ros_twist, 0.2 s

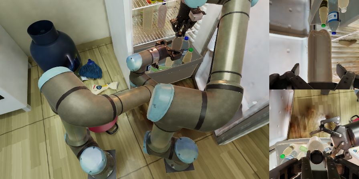R 509 -263 665, 5 1 -100, -18 98 1, 31. L 506 -265 586, 50 -84 -21, 86 51 0, 87. Camera -127 22 1187, 53 -3 -85, -10 -99 -2

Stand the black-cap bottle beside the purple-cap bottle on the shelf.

right_twist: {linear: {x: 0.000, y: 0.000, z: 0.000}, angular: {x: 0.00, y: 0.00, z: 0.00}}
right_gripper: {position: 0.000}
left_twist: {linear: {x: -0.003, y: 0.002, z: -0.003}, angular: {x: 0.00, y: 0.00, z: 0.00}}
left_gripper: {position: 0.087}
